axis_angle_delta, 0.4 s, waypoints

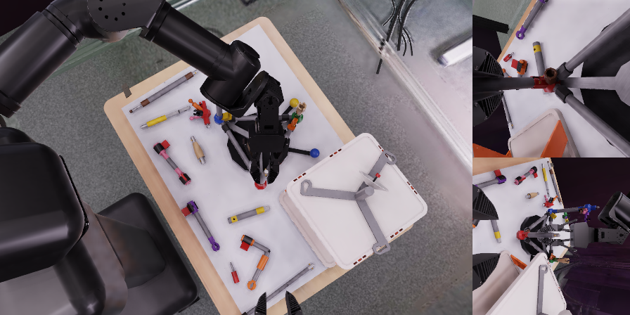R 297 -303 272, 44 77 -46, 87 -49 0, 39. L 430 -66 147, -34 -55 -77, 85 -52 0, 18. Camera 270 -193 1102, 13 21 -97, 85 -53 0

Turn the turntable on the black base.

right position: 0.0 0.0 0.0; gripper: 4.0
left position: 4.5 -1.6 0.1; rotation: 0.00 -0.01 1.00 15.3; gripper: 1.7
